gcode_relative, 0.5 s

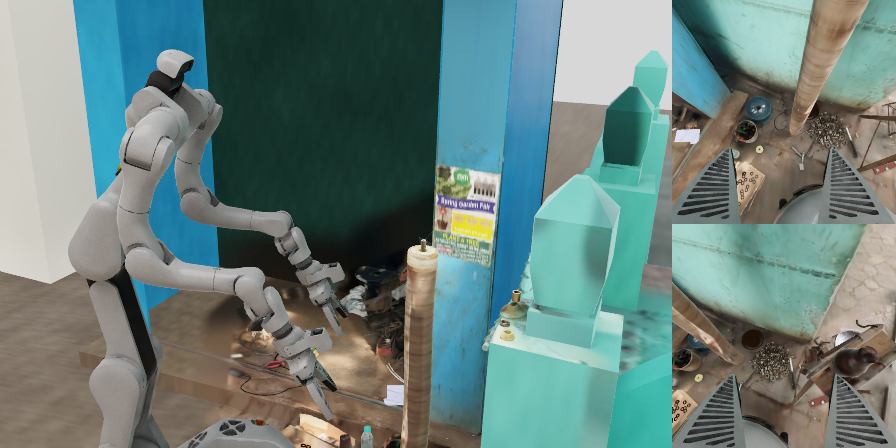R 456 -220 781, 51 2 -86, 3 -100 0, 119. L 442 235 772, 49 0 -87, 0 -100 -1, 119. Base. Camera 637 -1835 1885, -10 93 -34, 99 10 0

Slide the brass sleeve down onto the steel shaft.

M100 (base) 25.0 3.3 0.1
